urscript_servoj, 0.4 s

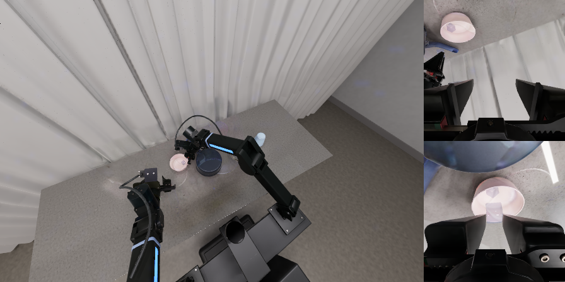R joints 21 144 116 -39 -18 -24, 509 6 122, 23 42 -88, -76 64 11, 22. L joints -7 82 46 1 2 19, 409 194 271, 79 -14 -59, 34 91 24, 65. Camera 127 69 884, 44 -27 -85, -52 -85 0
servoj([0.3731, 2.5157, 2.0287, -0.6784, -0.3086, -0.4139]) # right
rq_move(189) # right
servoj([-0.1209, 1.4235, 0.7973, 0.0152, 0.0361, 0.3360]) # left
rq_move(61) # left

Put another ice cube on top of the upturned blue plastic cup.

servoj([0.1449, 2.2156, 1.5779, -0.5299, -0.3597, -0.5641]) # right
rq_move(220) # right
servoj([-0.1415, 1.7445, 1.1252, -0.2231, 0.1352, 0.6306]) # left
rq_move(105) # left
